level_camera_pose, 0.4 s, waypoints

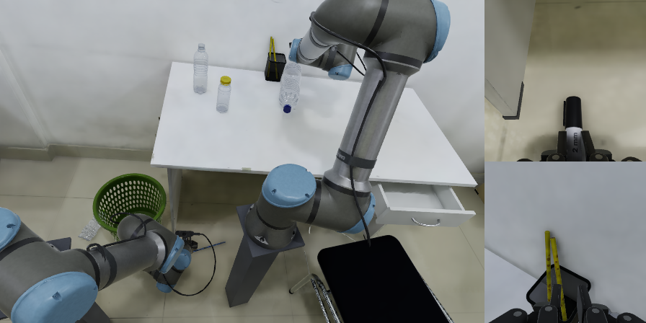R 301 565 1138, -48 57 67, 83 5 55, 18. L -82 1459 661, -2 76 65, 100 0 3, 16. Camera 1478, 11 76 64, 99 -15 0
R575641534452557567583505555018 L480865415498576565600500503016

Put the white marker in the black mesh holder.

L479859415498576565600500503000
